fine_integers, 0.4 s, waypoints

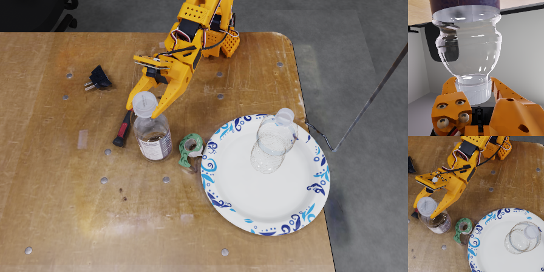R 282 -128 178, 91 -38 -17, 40 92 6, 38. Camera 545 -36 601, -45 0 -89, 0 100 0
28189,-12754,17777,3962,16987,-2487,3786

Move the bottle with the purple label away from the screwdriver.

28035,-13069,19108,4095,17257,-2511,26
